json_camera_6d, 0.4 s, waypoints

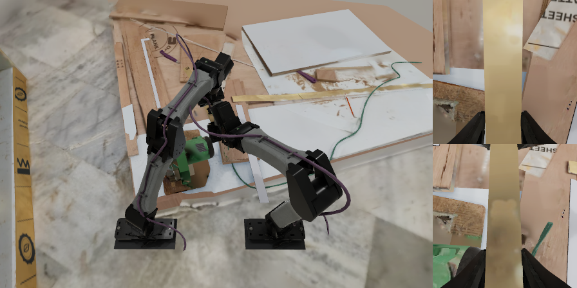R 2 -64 894, -26 -19 95, 93 -30 20, 28. L -41 -169 943, -16 17 97, 94 -29 21, 30. Camera 903, 2 -49 -87
{"right": {"position": [0.002, -0.064, 0.894], "rotation": [-0.249, -0.935, -0.253, 0.933, -0.302, 0.196], "gripper": 0.028}, "left": {"position": [-0.041, -0.169, 0.943], "rotation": [-0.313, -0.943, 0.116, 0.936, -0.285, 0.208], "gripper": 0.030}}

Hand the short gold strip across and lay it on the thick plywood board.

{"right": {"position": [0.002, -0.064, 0.894], "rotation": [-0.249, -0.934, -0.255, 0.933, -0.302, 0.195], "gripper": 0.009}, "left": {"position": [-0.041, -0.169, 0.943], "rotation": [-0.313, -0.943, 0.116, 0.936, -0.286, 0.208], "gripper": 0.027}}
